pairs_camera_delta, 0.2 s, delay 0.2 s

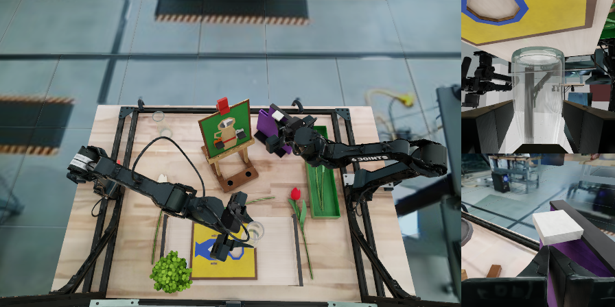R 166 -110 991, -50 -64 58, 85 -47 22, 0. L 59 228 774, 86 45 25, 33 -86 40, 52. Camera 1040, 0 -42 -91

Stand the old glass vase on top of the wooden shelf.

R: position x=+0 y=+0 z=+0 | L: position x=+74 y=+67 z=-31 rotation rx=-0.2 ry=+2.9 rz=+5.0 grip=-22
